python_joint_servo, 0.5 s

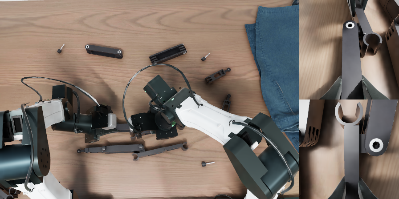R joints 40 108 64 -35 -18 -61, 245 21 27, -7 35 -93, 98 20 1, 11. L joints 5 109 44 -33 53 99, 255 142 25, 1 -81 -59, -100 -2 0, 19. Camera 30 19 907, 34 1 -94, -2 -100 -2
right.servo_j([0.705, 1.887, 1.111, -0.614, -0.320, -1.061])
right.gripper.move(0.011)
left.servo_j([0.086, 1.897, 0.768, -0.573, 0.929, 1.726])
left.gripper.move(0.019)

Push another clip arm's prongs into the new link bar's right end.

right.servo_j([0.705, 1.887, 1.114, -0.620, -0.320, -1.061])
right.gripper.move(0.044)
left.gripper.move(0.011)
